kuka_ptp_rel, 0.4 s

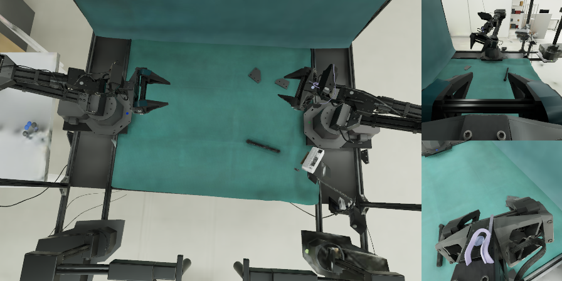R joints -20 -56 73 -9 16 -5, 98 -242 170, 35 77 -53, 94 -27 23, 65. L joints -1 -55 70 -1 -13 0, 0 181 279, -1 -100 -5, -100 1 1, 65. Camera -313 13 1048, 21 1 -98, 6 -100 0

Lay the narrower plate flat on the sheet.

R: PTP_REL {A1 -8.03, A2 10.52, A3 -4.45, A4 3.83, A5 8.11, A6 -4.87}
